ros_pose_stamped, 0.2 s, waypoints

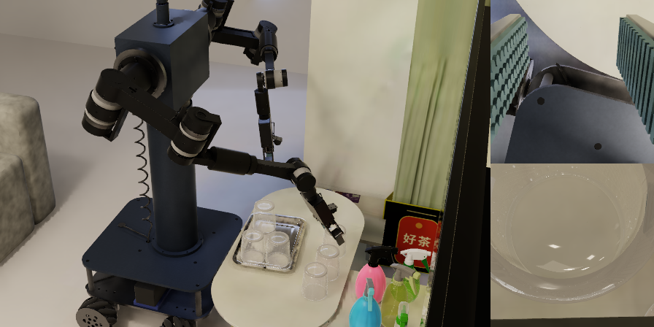R 641 -48 66, 34 32 -88, 68 -73 0, 70. L 349 193 134, 12 3 -99, 27 -96 0, 40. Base. Camera 926 -1842 1408, -27 82 -51, 95 31 0
right_pose: {position: {x: 0.6412, y: -0.0479, z: 0.0665}, orientation: {x: -0.902, y: -0.357, z: -0.225, w: 0.090}}
right_gripper: {position: 0.0704}
left_pose: {position: {x: 0.3495, y: 0.1928, z: 0.1343}, orientation: {x: -0.989, y: -0.136, z: -0.062, w: 0.008}}
left_gripper: {position: 0.0398}
base: {forward: 0.0000, left: 0.0000, turn_left: 0.000}

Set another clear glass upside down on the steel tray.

right_pose: {position: {x: 0.6413, y: -0.0479, z: 0.0665}, orientation: {x: -0.902, y: -0.357, z: -0.225, w: 0.090}}
right_gripper: {position: 0.0652}
left_pose: {position: {x: 0.3496, y: 0.1930, z: 0.1342}, orientation: {x: -0.989, y: -0.136, z: -0.062, w: 0.008}}
left_gripper: {position: 0.0399}
